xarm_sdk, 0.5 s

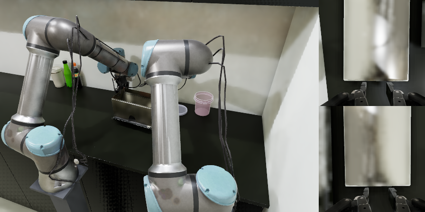R 623 74 28, 0 -1 -100, 99 -12 0, 39. L 650 335 28, 0 1 -100, -99 11 0, 40. Camera -422 -276 744, 79 27 -54, 31 -95 -1
right.set_servo_cartesian([622.9, 74.1, 28.4, -179.8, 0.7, 83.4])
right.set_gripper_position(381)
left.set_servo_cartesian([649.9, 334.7, 28.1, -179.9, 0.6, -96.1])
left.set_gripper_position(388)

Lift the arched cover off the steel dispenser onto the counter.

right.set_servo_cartesian([621.7, 68.2, 33.3, -179.8, 0.3, 83.5])
right.set_gripper_position(385)
left.set_servo_cartesian([651.2, 340.5, 33.5, -180.0, 0.1, -96.2])
left.set_gripper_position(386)
